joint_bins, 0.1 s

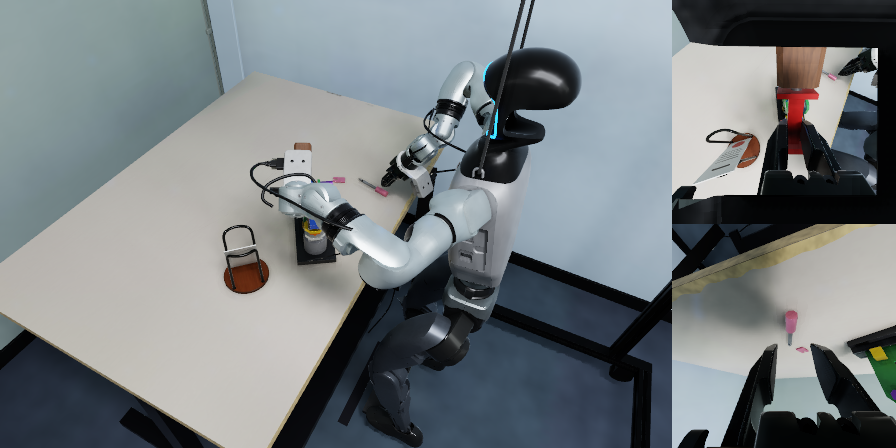R joints -102 -68 128 -47 -44 30 58, 247 -134 61, 49 -8 -87, 20 98 2, 37. L joints -70 93 -45 -3 -65 37 -56, 302 176 224, 39 -66 -64, -86 -51 0, 14. Camera -94 711 843, 35 -59 -73, -86 -52 1

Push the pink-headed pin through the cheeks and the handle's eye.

130 130 128 131 127 128 126 111 128 128 128 129 128 128 128 0
